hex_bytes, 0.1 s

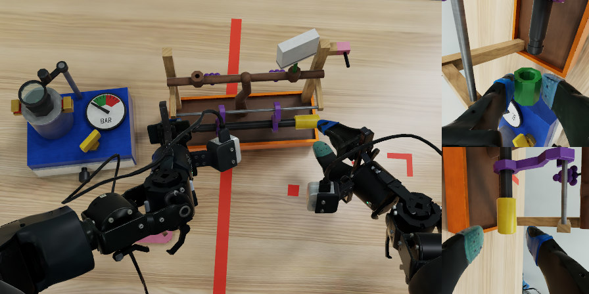R 157 820 306, -56 32 76, -2 -93 37, 40. L -75 821 313, -4 68 73, 12 73 -67, 26. Camera 910, 0 94 33, 100 0 0

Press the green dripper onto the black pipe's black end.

7EE8037FB8057F67F992E8007F481781A7E8843FFF
